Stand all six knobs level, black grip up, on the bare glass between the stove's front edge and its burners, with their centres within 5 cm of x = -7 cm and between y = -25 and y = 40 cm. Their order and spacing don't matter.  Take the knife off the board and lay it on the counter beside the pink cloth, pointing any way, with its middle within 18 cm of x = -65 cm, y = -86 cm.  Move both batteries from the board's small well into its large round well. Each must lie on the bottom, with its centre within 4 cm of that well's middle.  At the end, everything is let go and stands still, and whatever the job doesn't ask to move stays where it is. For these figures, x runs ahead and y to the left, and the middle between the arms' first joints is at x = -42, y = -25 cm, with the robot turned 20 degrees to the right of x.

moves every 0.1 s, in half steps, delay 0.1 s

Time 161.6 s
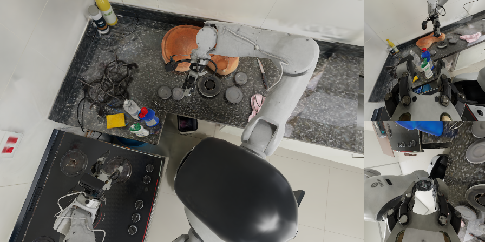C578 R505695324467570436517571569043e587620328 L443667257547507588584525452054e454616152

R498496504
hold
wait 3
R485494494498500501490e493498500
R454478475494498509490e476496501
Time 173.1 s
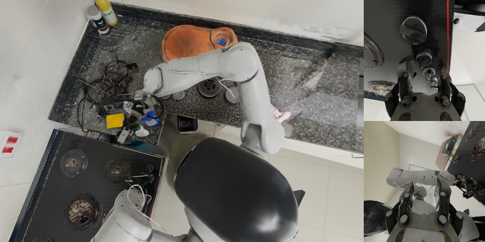C578 R447655264456494410475597506054e546627326 L450752208500600499587499451055e468612208

L494416502
L494416502
L494416502
L494450502
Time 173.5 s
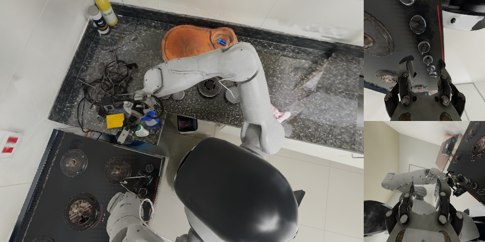C578 R447655264456494410475597506054e546627326 L450736208501600499587499451055e479600201

L491482502
L499498498
hold
hold
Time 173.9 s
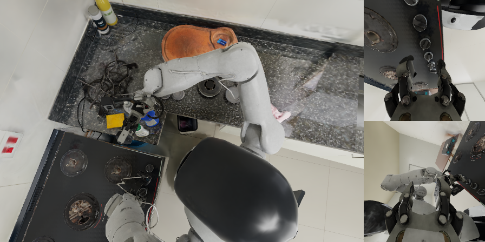C578 R447655264456494410475597506054e546627326 L449732209500600499587500451055e484597198

hold
hold
hold
hold
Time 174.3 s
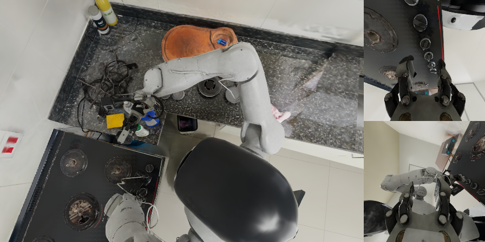C578 R447655264456494410475597506054e546627326 L449732209499600499587500451055e484597198

hold
hold
hold
hold
